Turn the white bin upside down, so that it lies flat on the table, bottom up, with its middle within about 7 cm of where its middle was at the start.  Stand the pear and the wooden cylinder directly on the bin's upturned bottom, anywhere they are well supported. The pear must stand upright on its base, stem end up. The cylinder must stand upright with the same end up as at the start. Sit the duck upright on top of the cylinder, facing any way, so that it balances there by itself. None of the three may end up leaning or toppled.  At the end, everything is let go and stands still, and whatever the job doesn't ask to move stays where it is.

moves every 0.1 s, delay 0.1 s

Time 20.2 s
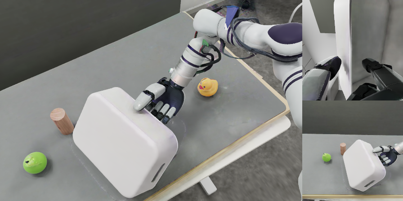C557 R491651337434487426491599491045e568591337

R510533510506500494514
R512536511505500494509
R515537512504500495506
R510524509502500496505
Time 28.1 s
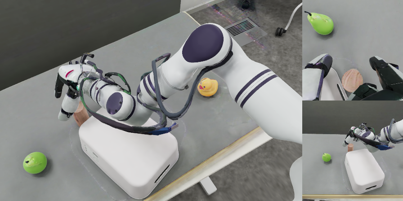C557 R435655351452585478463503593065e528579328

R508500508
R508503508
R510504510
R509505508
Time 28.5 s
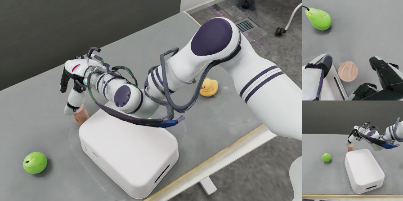C557 R438655354451585479463502593065e531578330

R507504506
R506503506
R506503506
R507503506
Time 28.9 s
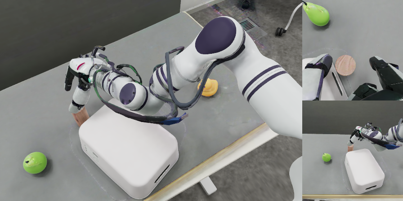C557 R441656356451585478463502593065e533579331

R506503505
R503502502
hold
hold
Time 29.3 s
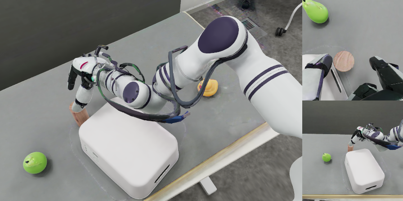C557 R442657357451585479463502593065e534580331

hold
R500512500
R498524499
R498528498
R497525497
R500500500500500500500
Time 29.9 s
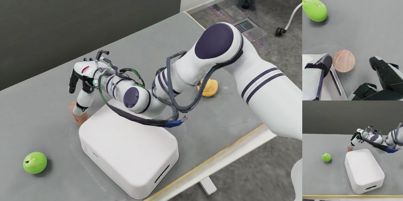C557 R440662359448583479465501594066e533583331

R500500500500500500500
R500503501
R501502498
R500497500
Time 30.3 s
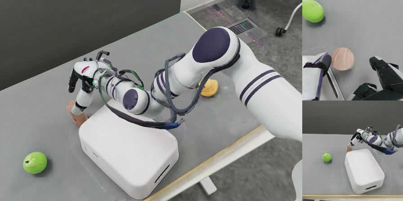C557 R440662358449583479464502593066e533584331

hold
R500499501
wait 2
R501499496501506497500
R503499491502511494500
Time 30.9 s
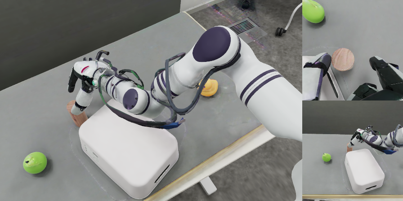C557 R441662359450585482468502595066e530584329

R500502484502512494500
R499507484502512494500
R498513490501508497500
R497518494
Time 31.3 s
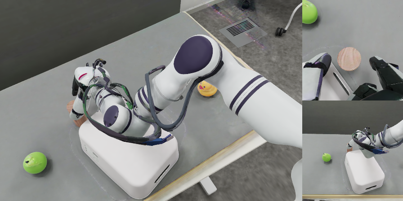C557 R441664353454588491483501599066e522584324

R499517498
R499513499
R499507499500499499460
R500503499500500499460
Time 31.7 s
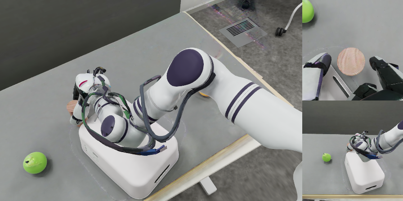C557 R441669353455589491483501599058e520588322

R499501499500500500468
R499500499500500500483
R500501500500500500483
R500501500500500500483
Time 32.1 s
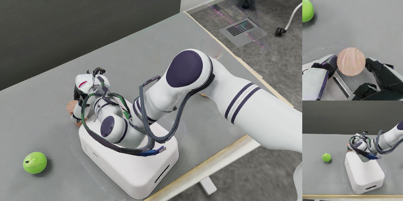C557 R441669353455589491484501599043e520587322

R500491500
R500482500
R499468501500497501490
R499460502501495501490
R501452502500492501490
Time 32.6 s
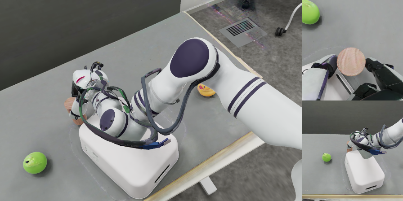C557 R441659353456589490479501598043e523580325

R502448501500490501490
R501466502500494502490
R500487502
hold
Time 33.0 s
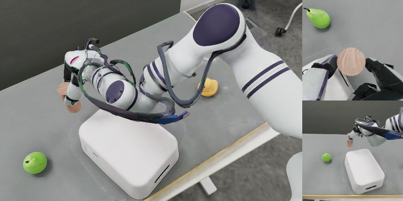C557 R442646353456589486471501596043e530570328

hold
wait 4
R505486499500496500490
R510472497500493500490
R519471494500492501490
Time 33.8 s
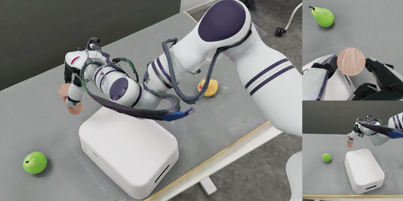C557 R444642352458589483465501594043e535567330

R527479489500492501490
R531486486500492500490
R530492485500492500490
R531499484500492500490
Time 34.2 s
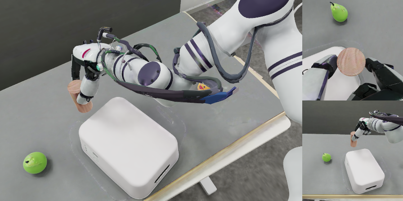C557 R455635346459589479454501589043e549562333

R531503484499492500490
R518501491499495500490
R511506495500497501490
R511511494501497501490
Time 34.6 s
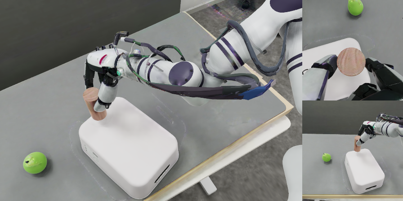C557 R463637341461589475447500585043e559564335

R513516493500497499490
R511513495
R506507497500499500490
R503507499
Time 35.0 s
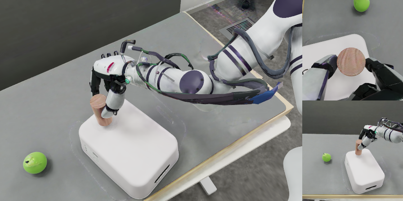C557 R467642339462589474444501583043e562567336

R501507500
R501508500
R501507501
R501507500
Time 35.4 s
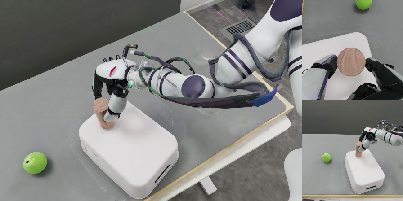C557 R468645339463589473444501583043e562569336

R500507500
R500505500
R500502501
hold
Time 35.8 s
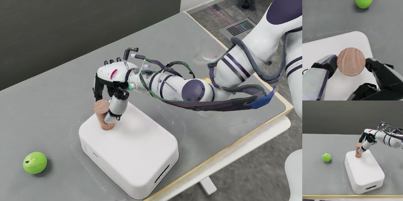C557 R467646339462589474444501583043e561570336

hold
hold
hold
R500501500500500500531
R500501500500500500531
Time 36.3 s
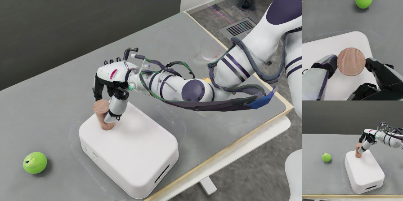C557 R467646339462589474444500583045e561571336

R501501500500500500523
R500500500500500500514
R500500500500500500509
R500500500500500500507
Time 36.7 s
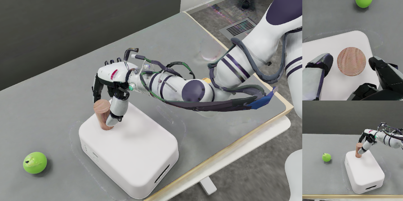C557 R468647339462589474444501583063e561571336

R500499500500500500506
R500500500500500500505
hold
R501490500
R502480501
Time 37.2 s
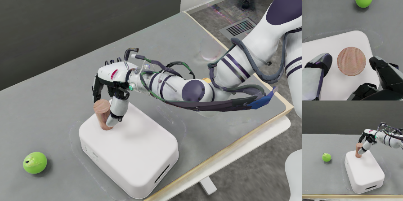C557 R468646339463589474444501583064e562569336

R497466502500499501500
R494460501500498500500
R480473496501495500505
R468489492501493500505
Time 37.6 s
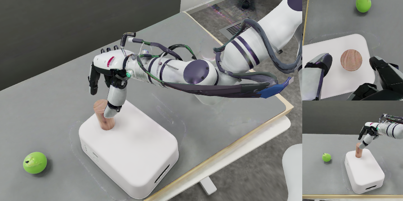C557 R465634339464589473442501581065e563562334

R467499490501492499500
R467504490501493499508
R466508489501494499508
R468510488501494499507
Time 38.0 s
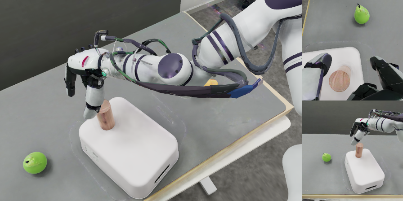C557 R451635336468590472434500575067e552561333

R469511487500494499511
R468512487499495499510
R469512486499496499508
R470513484499497499510
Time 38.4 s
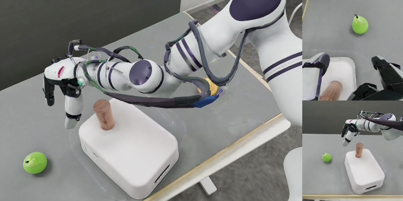C557 R439639332471591469429501571073e539564331

R470514483498497499509
R472514483498498499507
R473516482497499500505
R473517481497499500505
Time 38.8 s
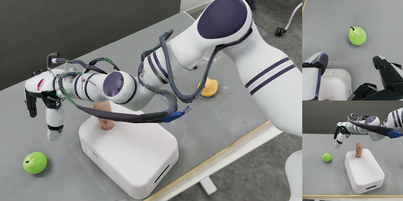C557 R427645326472590466428504569077e528568326

R476517483497499500500
R484510488
R489510491498500500500
R490512493
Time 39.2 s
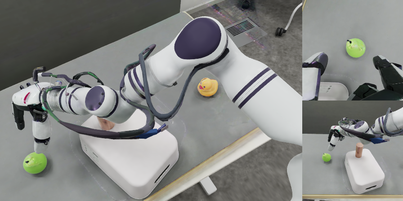C557 R420650322472589464428505569078e521573323

R492513493498500500500
R493510493
R494507495
R495506495499501500500
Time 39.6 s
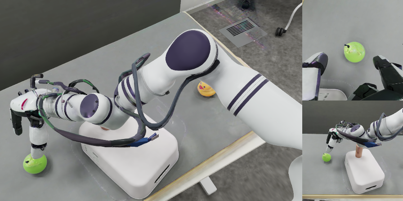C557 R417654320472588462428507569078e518577321

R495506496
R495506496
R495505497
R497504496
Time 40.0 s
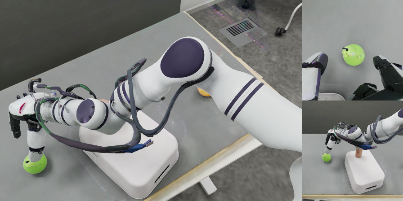C557 R416656318472588462428507569078e517579319

R498502498
hold
hold
hold
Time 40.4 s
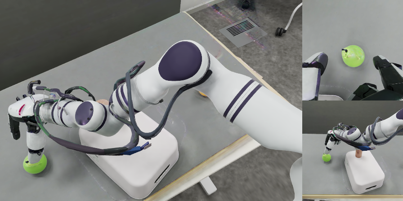C557 R415657318472588462428507569078e516581319

hold
R499514497
R498529496
R499539495
R498539495
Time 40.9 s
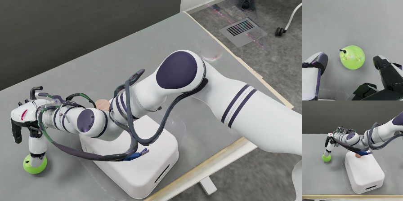C557 R414666317471588462428507569078e515587317

R499526497
R499523497
R498523498
R500523497
